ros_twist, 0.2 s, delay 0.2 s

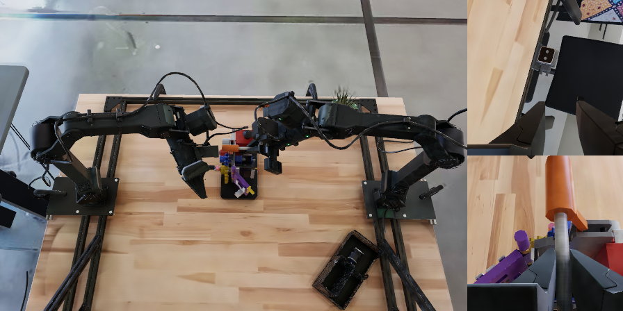R 77 -27 231, 0 71 -70, 100 -1 0, 8. L -49 100 219, -78 -39 -49, -42 -26 87, 17. Camera -300 14 1030, 41 1 -91, 1 -100 0

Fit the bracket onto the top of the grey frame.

right_twist: {linear: {x: -0.002, y: -0.001, z: 0.001}, angular: {x: 0.00, y: 0.00, z: 0.00}}
right_gripper: {position: 0.000}
left_twist: {linear: {x: 0.000, y: 0.000, z: 0.000}, angular: {x: 0.00, y: 0.00, z: 0.00}}
left_gripper: {position: 0.017}
